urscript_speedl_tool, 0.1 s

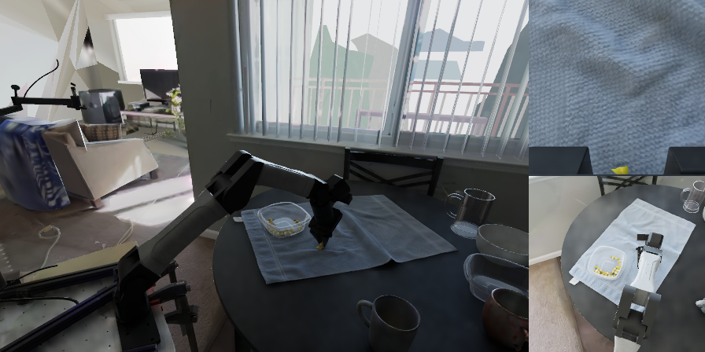R 193 565 738, 31 86 40, 75 3 -66, 14. Camera 587, 0 40 92, 100 0 0

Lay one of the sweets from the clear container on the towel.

speedl(in_tool([0.000, -0.004, 0.004, 0.00, 0.00, 0.00]), a=5)
rq_move(219)
